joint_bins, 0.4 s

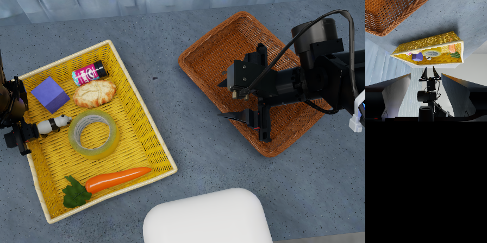R joints -1 108 73 -33 -50 -69, 404 -124 203, 23 77 -60, -97 26 -5, 56. L joints 2 136 110 -56 1 -97, 485 262 110, 11 1 -99, -98 -15 -11, 49. Camera 173 8 821, 32 -7 -95, -22 -97 0

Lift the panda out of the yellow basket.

131 142 149 107 128 115 167 131 147 156 111 137 120 150
